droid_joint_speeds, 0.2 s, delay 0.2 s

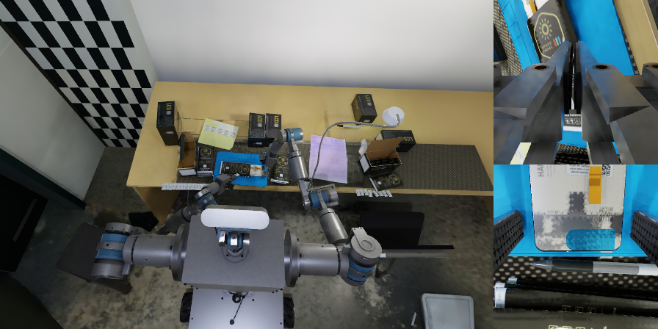R joints 154 -98 -103 -40 18 102 -71, 537 -107 9, 0 17 -99, 100 -3 0, 82. L joints -90 -96 154 -118 24 87 61, 462 49 60, 58 -32 -74, -67 33 -67, 1. Camera -129 -25 1307, 48 1 -88, 5 -100 2

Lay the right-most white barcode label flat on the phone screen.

[0.00, 0.00, 0.00, 0.00, 0.00, 0.00, 0.00, 0.10, -0.25, 0.19, -0.33, 0.09, -0.93, -0.34, 0.72, 1.00]
